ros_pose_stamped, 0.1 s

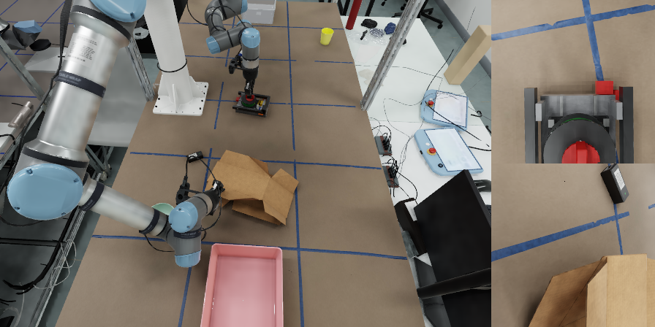R 285 -631 102, 22 67 -71, 21 68 71, 23. L 368 -53 98, 0 0 -100, 19 98 0, 34. Camera 413 -1115 1010, -4 57 -82, 100 6 0
right_pose: {position: {x: 0.2853, y: -0.6309, z: 0.1019}, orientation: {x: 0.142, y: 0.913, z: 0.377, w: 0.062}}
right_gripper: {position: 0.0233}
left_pose: {position: {x: 0.3684, y: -0.0529, z: 0.0980}, orientation: {x: 0.096, y: 0.995, z: -0.002, w: 0.001}}
left_gripper: {position: 0.0344}

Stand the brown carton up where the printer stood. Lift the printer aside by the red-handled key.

right_pose: {position: {x: 0.2862, y: -0.6278, z: 0.1138}, orientation: {x: 0.143, y: 0.912, z: 0.379, w: 0.061}}
right_gripper: {position: 0.0058}
left_pose: {position: {x: 0.3670, y: -0.0519, z: 0.0856}, orientation: {x: 0.095, y: 0.995, z: 0.001, w: 0.001}}
left_gripper: {position: 0.0003}
